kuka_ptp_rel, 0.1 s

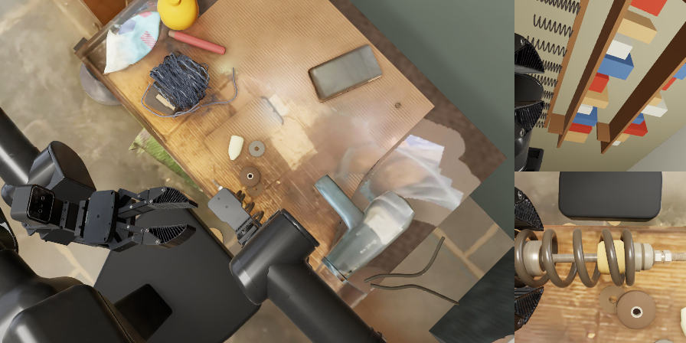R joints -95 -30 91 -122 -88 87 -2, 335 -70 31, 8 4 -100, 100 3 8, 59. L joints 87 103 47 -166 36 -34 53, 272 40 390, 71 -60 38, -70 -67 24, 29. Camera 347 -32 1061, 6 7 -100, 73 -68 0

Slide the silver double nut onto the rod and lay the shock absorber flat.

R: PTP_REL {A1 -0.12, A2 0.03, A3 0.17, A4 -0.14, A5 0.23, A6 -0.07, A7 0.25}
R: GRIP(17.9)
L: PTP_REL {A1 -1.82, A2 0.39, A3 -1.81, A4 0.12, A5 -0.16, A6 -0.48, A7 0.51}
L: GRIP(29.7)
